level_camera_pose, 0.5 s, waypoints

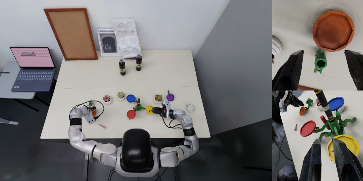R 115 869 289, -89 34 31, 45 44 78, 17. L -321 974 319, -3 94 33, -91 11 -39, 58. Camera 1030, 0 90 44, 100 -1 0
R529717322411534531545544578017 L420743330497594533409511461058

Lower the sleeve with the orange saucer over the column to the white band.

R529717322411534531545544578016 L416741338492588547402501481059
